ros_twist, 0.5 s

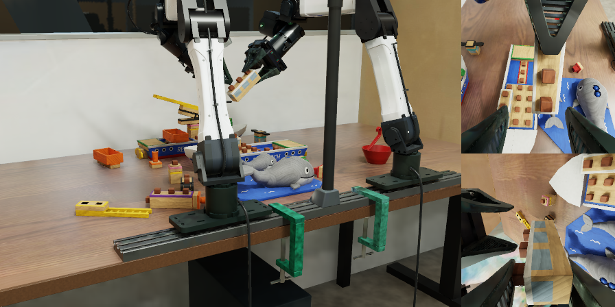R 355 -23 268, -2 76 -65, -1 -65 -76, 43. L 365 57 260, -1 -80 -60, -100 -3 5, 53. Camera -784 651 379, 86 -46 -24, -47 -88 0

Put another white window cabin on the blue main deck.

right_twist: {linear: {x: 0.000, y: 0.000, z: 0.000}, angular: {x: 0.00, y: 0.00, z: 0.00}}
right_gripper: {position: 0.031}
left_twist: {linear: {x: 0.001, y: 0.000, z: 0.003}, angular: {x: 0.00, y: -0.01, z: 0.01}}
left_gripper: {position: 0.054}
